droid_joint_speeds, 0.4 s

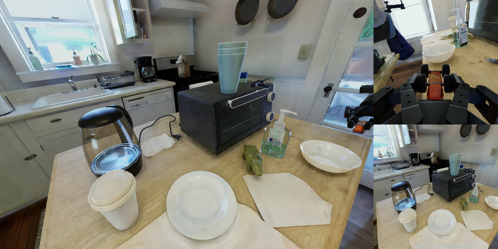R joints -255 -40 75 -48 -69 -162, 331 -372 78, 11 97 -21, 96 -16 -22, 51. Camera 379 412 351, 70 -54 -47, -63 -77 -7

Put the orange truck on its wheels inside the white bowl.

[0.09, -0.42, 0.48, -0.42, 0.07, 1.49, 0.87]
